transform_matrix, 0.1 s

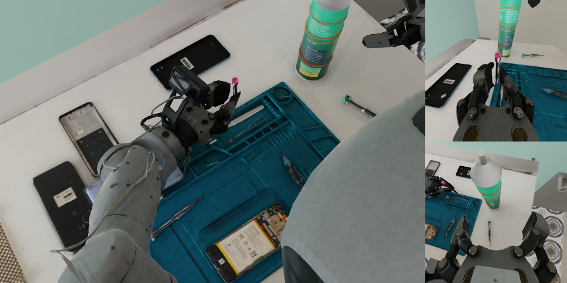R 352 -352 198, 78 20 -59, 24 -97 0, 121. L 440 -99 79, 17 -98 -3, -98 -17 4, 11. Camera 29 236 858, 39 -28 -88, -58 -82 0
right matrix: 0.571 0.245 0.784 0.352 0.141 -0.970 0.200 -0.352 0.809 -0.003 -0.588 0.198; gripper: 0.121
left matrix: 0.047 -0.984 0.171 0.440 -0.027 -0.173 -0.985 -0.099 0.999 0.042 -0.035 0.079; gripper: 0.011

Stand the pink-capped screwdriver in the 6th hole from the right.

left matrix: 0.046 -0.984 0.173 0.440 -0.023 -0.174 -0.984 -0.097 0.999 0.042 -0.031 0.081; gripper: 0.022
